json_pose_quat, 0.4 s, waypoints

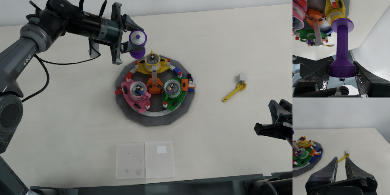R 189 -305 222, 91 1 -42, 0 -100 -2, 18. L 414 24 223, 18 -77 -61, 95 -2 31, 50. Camera 2 0 695, 43 2 -90, -4 -100 -4
{"right": {"position": [0.189, -0.305, 0.222], "rotation": [0.010, -0.844, 0.005, -0.537], "gripper": 0.018}, "left": {"position": [0.414, 0.024, 0.223], "rotation": [0.394, 0.688, 0.577, -0.199], "gripper": 0.050}}

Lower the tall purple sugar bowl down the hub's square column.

{"right": {"rotation": [0.010, -0.844, 0.006, -0.536], "gripper": 0.017}, "left": {"position": [0.370, -0.018, 0.259], "rotation": [0.377, 0.618, 0.608, -0.327], "gripper": 0.008}}
